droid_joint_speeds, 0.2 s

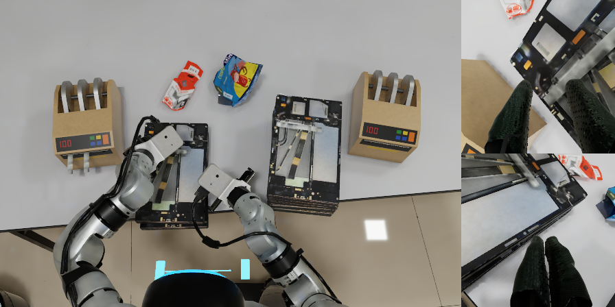R joints -21 0 28 -13 -25 55 27, 342 16 82, 70 48 -53, 69 -63 36, 0. L joints -60 48 -51 -1 -14 70 -22, 406 156 88, 66 -1 -75, -63 -54 -55, 28. Camera 13 -7 944, 40 -2 -92, -2 -100 1

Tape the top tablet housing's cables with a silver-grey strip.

[0.00, 0.00, 0.00, 0.00, 0.00, 0.00, 0.00, 1.00, 0.46, -0.20, 0.99, 0.09, -0.41, 0.13, 0.21, 0.61]
